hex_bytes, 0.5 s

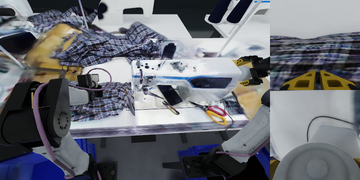R 582 425 408, -13 93 35, 5 36 -93, 94. L -223 576 399, -3 71 70, 100 0 4, 5. Camera 596, 2 82 57, 100 -3 0

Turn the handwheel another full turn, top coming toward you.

80F79B8038AA82E7C34BF800800800800800800F31
